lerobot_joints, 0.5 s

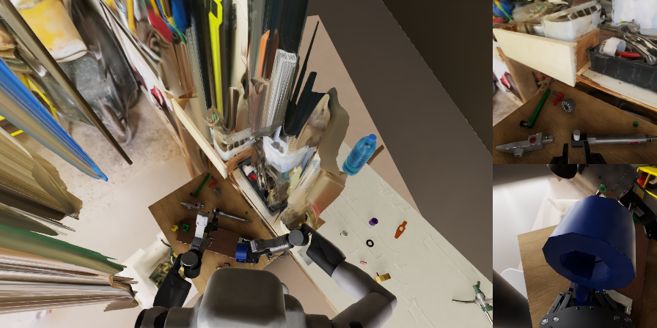R joints 24 42 -61 -94 18 -1 53, 255 35 -6, -21 84 -50, 97 25 1, 19. L joints 25 20 15 -116 -14 26 11, 412 172 12, 85 -14 -50, -20 -98 -6, 24. Camera 37 12 1202, 47 2 -88, 5 -100 1
{"right_j1.pos": 23.9, "right_j2.pos": 41.7, "right_j3.pos": -61.0, "right_j4.pos": -93.9, "right_j5.pos": 18.0, "right_j6.pos": -0.7, "right_j7.pos": 53.0, "right_grip.pos": 28, "left_j1.pos": 24.9, "left_j2.pos": 20.3, "left_j3.pos": 15.1, "left_j4.pos": -115.9, "left_j5.pos": -13.6, "left_j6.pos": 25.5, "left_j7.pos": 10.6, "left_grip.pos": 34}

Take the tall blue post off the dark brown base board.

{"right_j1.pos": 21.7, "right_j2.pos": 43.6, "right_j3.pos": -61.1, "right_j4.pos": -99.6, "right_j5.pos": 18.0, "right_j6.pos": 2.2, "right_j7.pos": 50.4, "right_grip.pos": 0, "left_j1.pos": 24.9, "left_j2.pos": 20.3, "left_j3.pos": 15.1, "left_j4.pos": -115.9, "left_j5.pos": -13.6, "left_j6.pos": 25.5, "left_j7.pos": 10.6, "left_grip.pos": 33}
